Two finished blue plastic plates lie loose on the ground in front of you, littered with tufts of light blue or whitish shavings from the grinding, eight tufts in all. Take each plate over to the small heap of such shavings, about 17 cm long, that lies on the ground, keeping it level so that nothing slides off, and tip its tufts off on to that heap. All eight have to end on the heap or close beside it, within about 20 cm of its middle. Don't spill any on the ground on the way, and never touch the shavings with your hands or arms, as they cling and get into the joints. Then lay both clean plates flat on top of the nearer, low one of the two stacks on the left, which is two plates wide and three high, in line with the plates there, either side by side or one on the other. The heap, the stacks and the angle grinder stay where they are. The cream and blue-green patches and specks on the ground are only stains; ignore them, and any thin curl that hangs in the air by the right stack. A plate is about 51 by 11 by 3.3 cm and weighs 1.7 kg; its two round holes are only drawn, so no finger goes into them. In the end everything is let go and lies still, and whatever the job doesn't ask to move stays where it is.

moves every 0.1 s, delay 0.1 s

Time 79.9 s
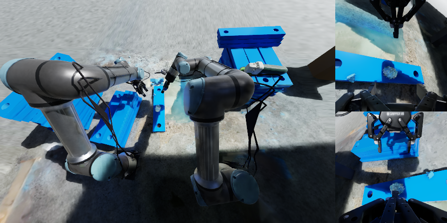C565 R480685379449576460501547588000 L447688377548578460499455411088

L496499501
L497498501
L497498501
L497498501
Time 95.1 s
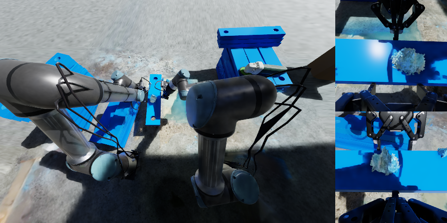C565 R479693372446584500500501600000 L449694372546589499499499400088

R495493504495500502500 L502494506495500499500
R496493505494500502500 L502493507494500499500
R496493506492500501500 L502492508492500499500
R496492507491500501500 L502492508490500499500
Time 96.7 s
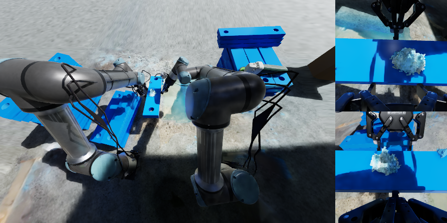C565 R479687379446581476501529596000 L448688378545585474500471404088

R496498501 L502498503
R496499501 L502499503
R496499500 L502499502
R496500500 L502500502
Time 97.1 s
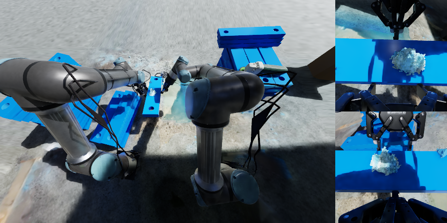C565 R479686379446580475501530595000 L448687379545585472499469405088

R496500500 L502500502
R496500500 L502500502
R496500500 L502500502
R496500500 L502499501
R496499500 L502499502
R496499501498500502500 L502499502499499499500
R496498501497500502500 L502498503498499499500
R496497502496500502500 L502497504497499499500
R496497503495500501500 L502496505495499499500
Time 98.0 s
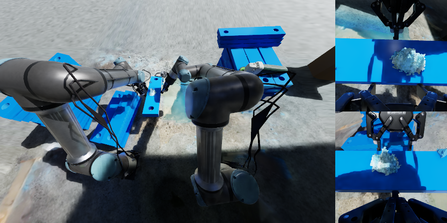C565 R479686379446580474501531595000 L448687379545585471499468405088

R496496504494500501500 L502495505494499499500
R496495505493500501500 L502494507493500499500
R496494506492500501500 L502494507492500499500
R496493507491500501500 L502493508491500498500
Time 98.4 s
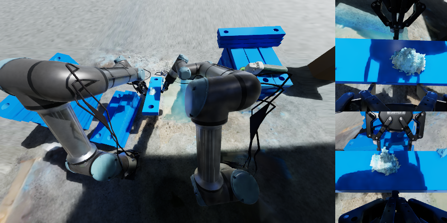C565 R479685381446578470501536593000 L448686380545583467500463407088

R496493508490500501500 L502492509490499498500
R496493508489500501500 L502492509489499498500
R496492508489500501500 L502492509489499499500
R496493508489500501500 L503492509489499499500
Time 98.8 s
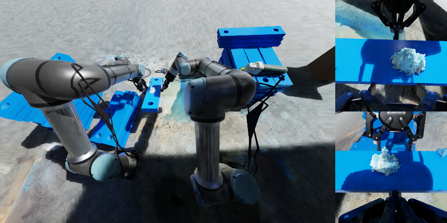C565 R479683382446576463501544590000 L448684382545580460500455410088

R496493508490500501500 L503492509490500499500
R496493507490500501500 L502493509491500499500
R496493507491500502500 L502493508491500499500
R496494506492500502500 L502494508492499499500
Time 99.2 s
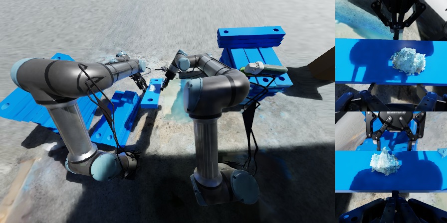C565 R479682384446573458501551586000 L448683383545577454500449414088

R496495505493501502500 L502494507492499499500
R496496505493501501500 L502495506493499499500
R496496504494501501500 L502496506494499499500
R496497503495500501500 L502497505495499499500
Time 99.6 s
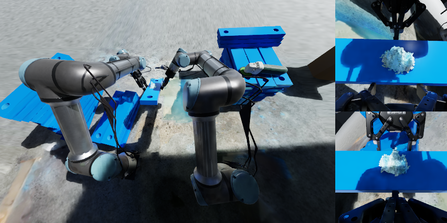C565 R479680386445569453501556583000 L448681385545573449500443418088

R496497503496500501500 L502497505496499499500
R496498502496500501500 L502498504497499499500
R496498502497500501500 L502498504
R496499501 L502499503
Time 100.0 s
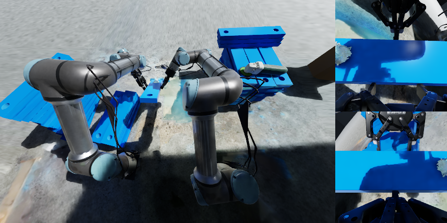C565 R479680386446568451501559581000 L448680385545572447500440420088

R496499501 L502500503
R496500500 L502500502
R496500500 L502500502
R496500500 L502500502
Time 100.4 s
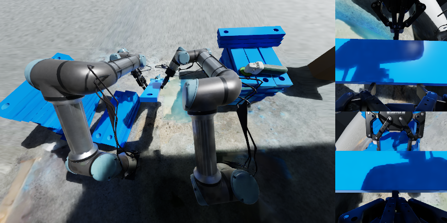C565 R479679387446567450500560580000 L448680386545572446500440420088

R496500500 L502500502
R496500500 L502500502
R496501500 L502501502
R496501500 L502501502
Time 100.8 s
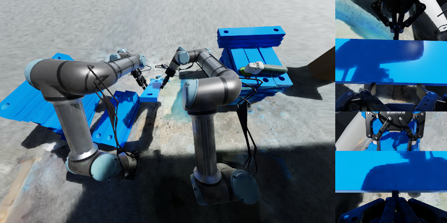C565 R479679387446567450500560580000 L448680386545572446500440420088

R495501499 L502501502
R494500499 L501500501
R493500498501501501500 L500501500500500498500
R491501497 L498501499
R489501495502501501500 L496501498502500498500
R487499494503501501500 L494502496
R485499493504501501500 L492502495503501498500
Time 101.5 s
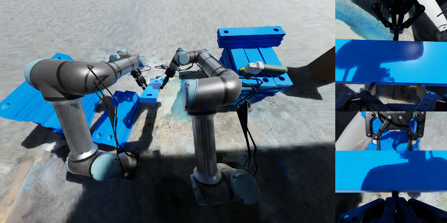C565 R478680386445568451501559580000 L448681385545571446500440420088

R483499491504502501500 L490501494504501498500
R480500489505502500500 L487501493505501498500
R478500488505502500500 L485502491506501498500
R476500487506502500500 L483502490506501498500
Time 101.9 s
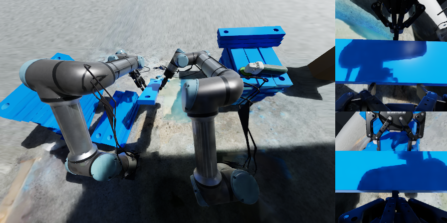C565 R475680384445570453502557582000 L445681383545572448498442418088

R476500486506502500500 L483502490506502498500
R476500486507502500500 L482502490506502498500
R476500486507502500500 L482502490507502498500
R475500486507502500500 L482502490507502498500
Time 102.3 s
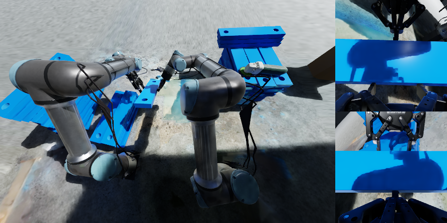C565 R471681381445572458504553585000 L440682381545574451496446416088

R475500486508502500500 L482502490508502498500
R480499489506502501500 L487501492506501498500
R480499489506502500500 L487501492506502498500
R480499488507502500500 L487502492506502498500
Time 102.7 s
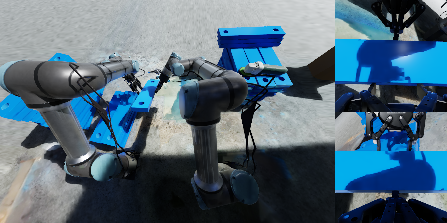C565 R466681377445575463506548588000 L435683378545577455494452412088

R479499487508502500500 L485502491507502498500
R477499486508502500500 L484502490508502498500
R481499489507502500500 L487502493506501498500
R481499489507502500500 L487502492507502498500
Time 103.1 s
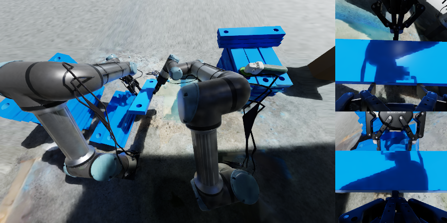C565 R462682375446578468508543590000 L432683376545579458492456410088

R480499489507502500500 L487502492507502497500
R479499487508502500500 L485502492508502497500
R477499486509503500500 L484502491508502497500
R481499489507502500500 L487501493507502498500
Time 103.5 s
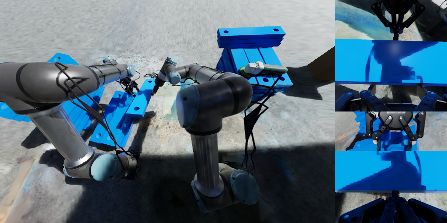C565 R459682372446580473510538592000 L428684374545580462490462408088

R481499489508502500500 L487501492507502498500
R480499488508502500500 L486502492507502498500
R479499487509502500500 L485502491508502498500
R478499486509502500500 L484502490508503497500
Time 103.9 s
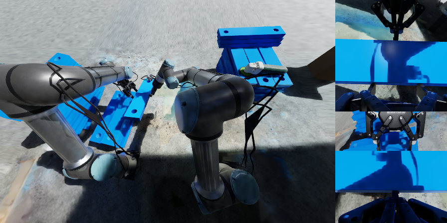C565 R455683369446582479513532594000 L425685372546582466488468406088

R481499489507502500500 L487502493507502498500
R481499489507502500500 L487502492507502498500
R481499489508502500500 L486502492507502498500
R479499488508502500500 L485502491507502497500
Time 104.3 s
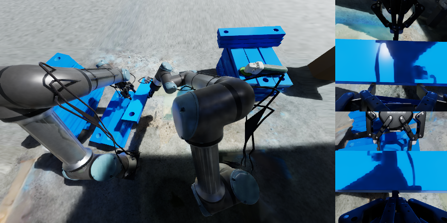C565 R451683367447583485515526595000 L421685370546584470485474405088

R478499487509502500500 L484502490508502497500
R482498489507502500500 L487501492506502498500
R481498489507502500500 L487501492506502498500
R481498489507502500500 L487501492506502498500
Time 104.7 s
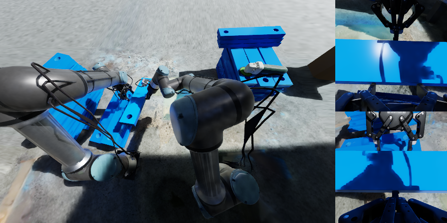C565 R447684364448585492517520596000 L417686368546585474483480404088

R479499488508502500500 L485502491507502498500
R478499487508502499500 L484502490507502498500
R482498489507501500500 L487502492506502498500
R481498489507501500500 L487502491505502498500
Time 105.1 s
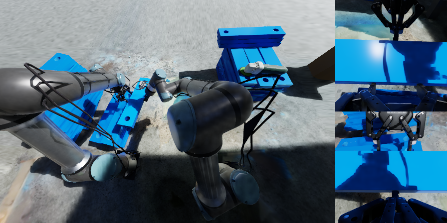C565 R443684361449586497519515597000 L413687366547585478481485403088

R481498489506501500500 L486502491505502498500
R479498488507501500500 L484502490506501498500
R478498487507502500500 L483502489506501498500
R482498490506501500500 L487502491505501498500
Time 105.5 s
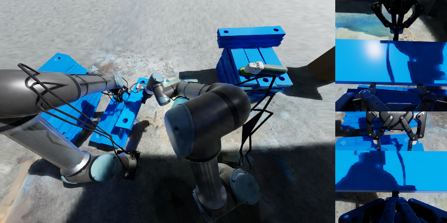C565 R439685358450586503521509597000 L409687364547586481479490403088

R481498489505501500500 L487502491504501498500
R481498489505501501500 L486502491504501498500
R479499488505501501500 L485502490504501498500
R478499487505501501500 L483502489504501498500
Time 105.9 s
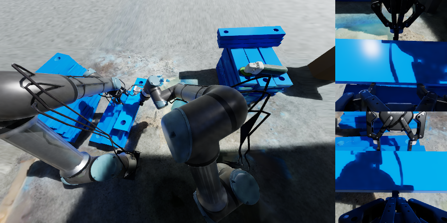C565 R435685355450587507522505597000 L405688362548586484478494403088

R477500486505501500500 L483502488504501498500
R477501486504501500500 L482502487504501498500
R477502486504501500500 L482502487503501498500
R477502486503500501500 L482502487503501498500
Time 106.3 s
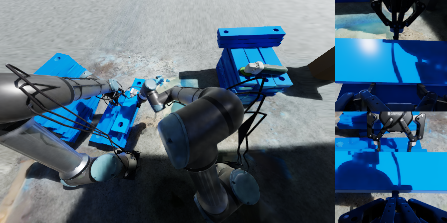C565 R430685352451587511524501597000 L401689359548586486477498403088

R477502486 L482502486
R477502486 L482502486
R477502486 L481502485
R477501487 L481502486
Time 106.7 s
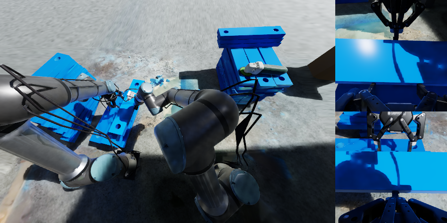C565 R426686349451586512524500597000 L397689356549586487476499403088

R477501487 L481502486
R477501487 L481503486
R476501487 L481503486
R477501487 L481503486
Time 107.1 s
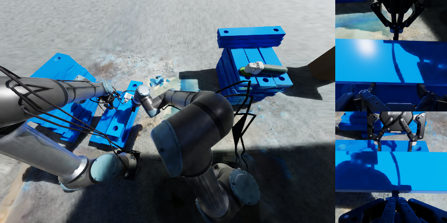C565 R420686346451586512524500597000 L391690353549586487476500403088

R476501487 L481503486
R476501487 L481503485
R476501486 L480502485
R477501487 L481502485
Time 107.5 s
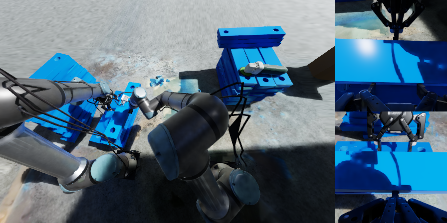C565 R416687342451586512524500597000 L386690349549586487476500403088

R477501487 L481502485
R477501487 L481503485
R477501487 L481503485
R477501487 L481503486
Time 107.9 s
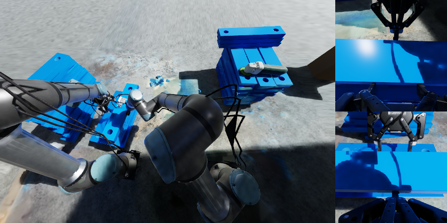C565 R411687340451586512524500597000 L382691347549586487476500403088

R478502488 L482504486
R479503488 L483505487
R484502492 L488504490
R485503493 L489506491
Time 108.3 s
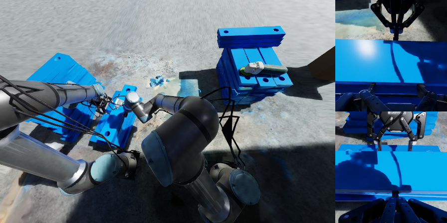C565 R406688336451586512524500597000 L377691343549586488476500403088

R486503494 L491506492
R487505494 L491508493
R488506495 L492510493
R491505496 L495508495
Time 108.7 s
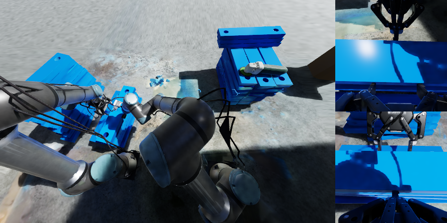C565 R404690335451586512524500597000 L375693342549586488476500403088

R492506497 L496509496
R493506498 L497510496
R494507498 L498510497
R494507499 L498511497
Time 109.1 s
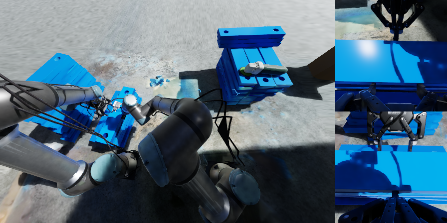C565 R403692334451586512524500597000 L374695341549586488475500403088

R495507499 L499510497
R495507500 L499510497
R496505500 L500508498
R496504500 L500507498
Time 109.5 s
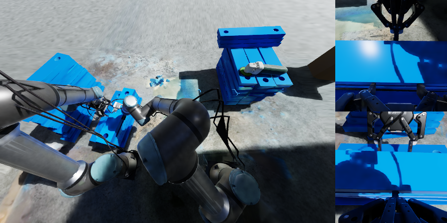C565 R402694334451586512524500597000 L373697341549586488476500403088

R496503500 L500507498
R497503500 L500506498
R497503500 L500506498
R497503501 L500505498
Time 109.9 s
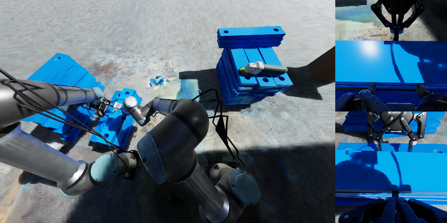C565 R402695334451586512524500597000 L373698341549586488476500403088

R497503501 L500505499
R497502501 L500504499
R498502501 L500504499
R498502501501500500500 L500504499
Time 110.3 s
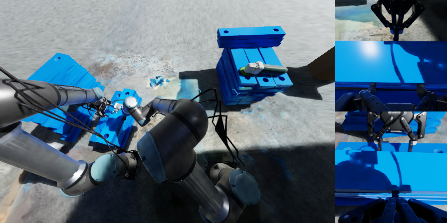C565 R402696334451586512524500597000 L373699341549586488475500403088

R498502501 L500504499
R499502501 L499504499
R499502500 L499503499
R499502500 L499503499
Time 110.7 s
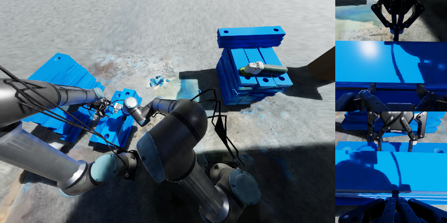C565 R402696334451586512524500597000 L373699341549586487475500403088

R500503500 L498502499500499500500
R501504500500501500500 L498502499
R501505500 L498502499
R501505500 L498502499
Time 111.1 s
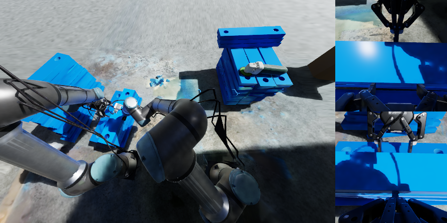C565 R402696334451586513524499597000 L373699341549586488476500403088

R501505500 L498502499
R501504500 L498502499
R501504499 L498502499
R502504499 L498502499
R502504499 L499501499
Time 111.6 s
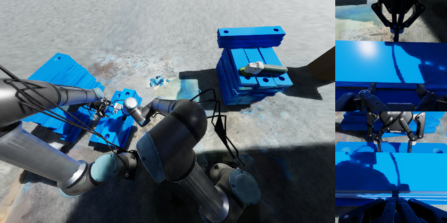C565 R402696334451586513524499597000 L373699341549586488476500403088

R502504499
R501504500
R501504500
R501504500
R501504500
R501503500
R501503500
R501503500
R501502500
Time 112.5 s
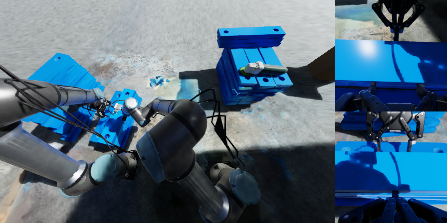C565 R402697333451586513524499597000 L373700340549586488476500403088

hold
hold
hold
hold
R503498500499500500540 L497499501
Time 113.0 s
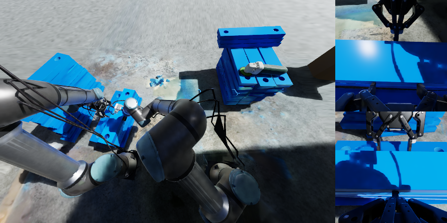C565 R402697333451586513524500597000 L372700341549586488476500403088

R505497499499500500540 L495498501
R510489498499500500540 L490490502
R513480497500500500540 L485482503
R517464496500500500540 L480467504
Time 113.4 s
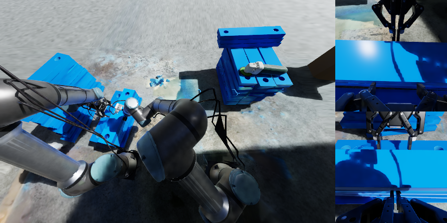C565 R404697333452587512525500597022 L372698341549586488476500403088

R520451495500500500540 L477454505
R522437494500499500540 L475440505
R523427494500499500540 L474430505
R523427494500500500540 L475429505
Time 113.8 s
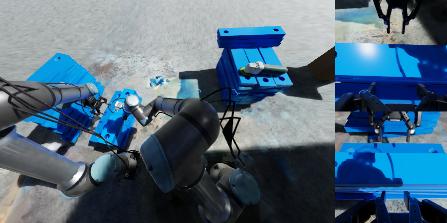C565 R408687332452587512524500597049 L367689342549586488476500403088

R522430494500500500533 L476432504
R517448495500500500519 L482450503
R511465496500500500509 L487467501
R506479498500500500506 L492481500
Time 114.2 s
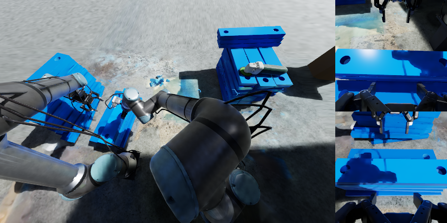C565 R414670331452587512524500597085 L362672344549586488476500403088

R503488499 L495491500
R501493499 L497496500
R500496499
R500497499 L499502500
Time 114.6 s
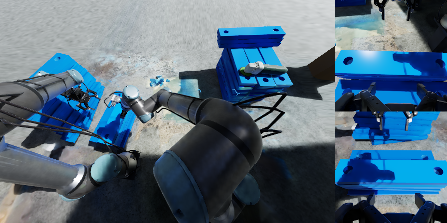C565 R415668331452587512524500597087 L360669344549586488476500403088

R500497500 L499503500
R500498500 L500503500
L500503500
L500503500
L500503499
L500503499
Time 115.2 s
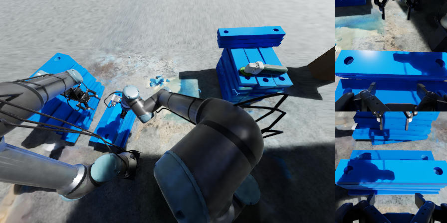C565 R415668331452587512524500597087 L360669344549586488476500403088

L501503499
L501502499
hold
hold
hold
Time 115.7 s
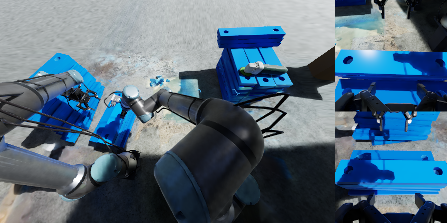C565 R415667330452587512524500597087 L360670343549586488476500403088

hold
hold
hold
hold
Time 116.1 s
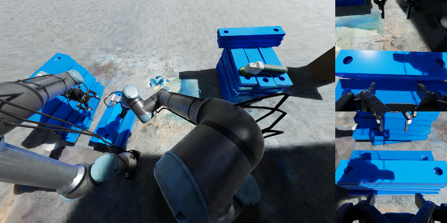C565 R415667330452587512524500597087 L360670343549586488476500403088

hold
hold
hold
hold
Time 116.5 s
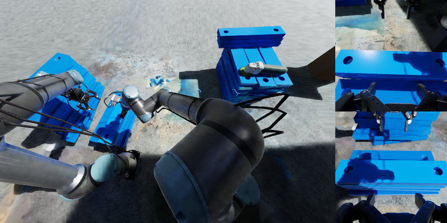C565 R415667330452587512524500597087 L360670343549586488476500403088

done
